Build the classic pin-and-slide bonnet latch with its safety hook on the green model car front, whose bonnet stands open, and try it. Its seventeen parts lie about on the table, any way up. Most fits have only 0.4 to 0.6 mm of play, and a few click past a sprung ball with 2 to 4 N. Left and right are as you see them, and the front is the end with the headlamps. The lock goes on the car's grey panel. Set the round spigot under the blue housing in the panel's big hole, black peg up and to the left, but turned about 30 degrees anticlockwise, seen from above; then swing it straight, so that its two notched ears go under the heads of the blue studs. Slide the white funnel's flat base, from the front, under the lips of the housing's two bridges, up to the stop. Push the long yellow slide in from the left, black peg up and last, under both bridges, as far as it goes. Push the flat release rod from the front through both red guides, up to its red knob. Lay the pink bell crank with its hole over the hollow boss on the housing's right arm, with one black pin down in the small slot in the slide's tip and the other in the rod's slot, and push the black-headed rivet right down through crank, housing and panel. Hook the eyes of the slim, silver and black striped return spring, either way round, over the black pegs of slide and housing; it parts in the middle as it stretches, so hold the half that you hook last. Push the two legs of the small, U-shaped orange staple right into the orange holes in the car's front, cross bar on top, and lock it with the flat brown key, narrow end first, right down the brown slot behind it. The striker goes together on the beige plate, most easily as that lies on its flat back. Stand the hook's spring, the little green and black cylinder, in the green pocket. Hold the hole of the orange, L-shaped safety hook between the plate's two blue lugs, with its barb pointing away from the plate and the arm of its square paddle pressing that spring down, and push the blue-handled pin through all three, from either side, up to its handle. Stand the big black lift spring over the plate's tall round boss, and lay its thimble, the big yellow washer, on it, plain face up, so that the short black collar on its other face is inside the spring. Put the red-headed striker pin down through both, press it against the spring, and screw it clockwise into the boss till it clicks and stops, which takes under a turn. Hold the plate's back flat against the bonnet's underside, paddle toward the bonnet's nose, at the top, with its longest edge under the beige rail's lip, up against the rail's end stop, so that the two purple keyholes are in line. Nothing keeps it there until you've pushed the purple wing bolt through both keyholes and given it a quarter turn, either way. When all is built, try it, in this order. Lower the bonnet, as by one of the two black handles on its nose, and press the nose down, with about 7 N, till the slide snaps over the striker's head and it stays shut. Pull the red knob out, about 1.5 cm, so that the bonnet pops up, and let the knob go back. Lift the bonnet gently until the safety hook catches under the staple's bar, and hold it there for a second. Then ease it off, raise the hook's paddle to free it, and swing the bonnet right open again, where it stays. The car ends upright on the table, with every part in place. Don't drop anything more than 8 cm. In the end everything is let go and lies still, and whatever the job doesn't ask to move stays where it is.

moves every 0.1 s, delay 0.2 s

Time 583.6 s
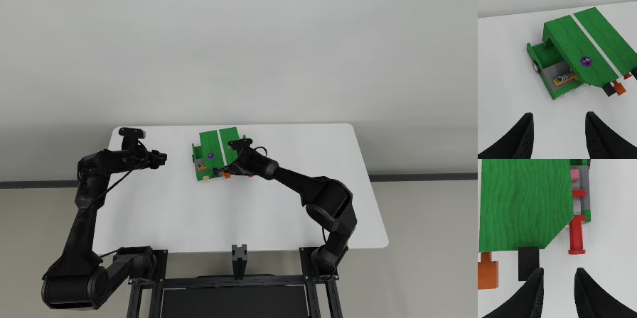C560 R507706362500593537599495514022 L439667353534576555594478472037

R480481499505496508500
R481482499505496508500
R482485498504497507500
R483486498504497507500
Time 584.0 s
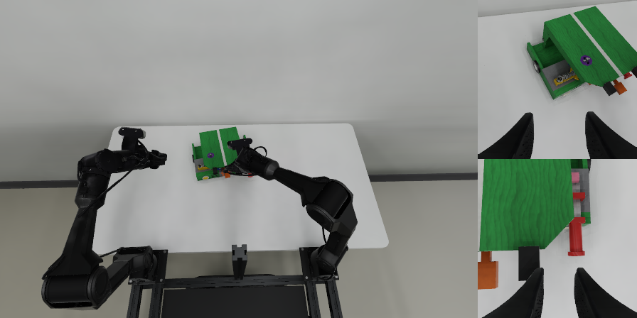C560 R507706363499592538599495515022 L439667353534576555594478472037

R485489498503498506500
R490492499502499505500
R495495501
R514501504498503497500
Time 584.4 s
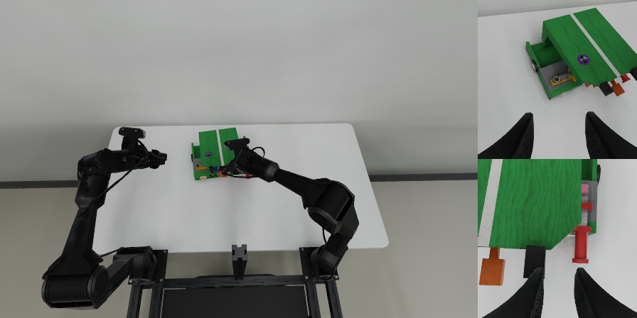C560 R500703361491591541598501520022 L439667353534576555594478473037

R521504505498505494500
R519504504498504494500
R513503502498502496500
R508502502499501497500
